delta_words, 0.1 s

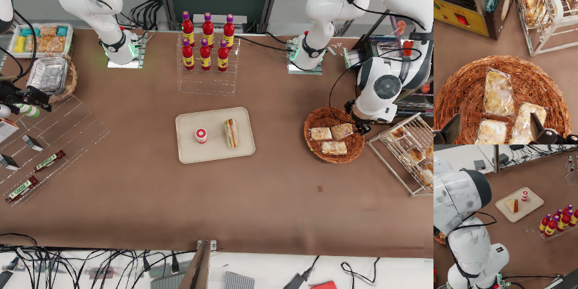R 609 880 398, 30 95 9, 31 -1 -95, 88. Camera 1042, 1 95 32, 100 -1 0

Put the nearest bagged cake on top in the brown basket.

R left 4 up 2 tipleft 1 close 1
